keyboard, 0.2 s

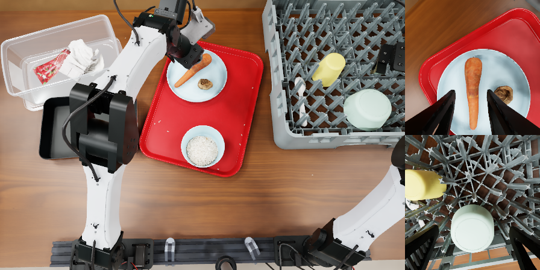R 478 618 357, 4 98 18, 97 0 -25, 91. L -23 694 463, 36 88 32, 68 -1 -73, 42. Camera 789, 0 95 30, 100 0 0

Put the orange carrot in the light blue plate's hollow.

esc
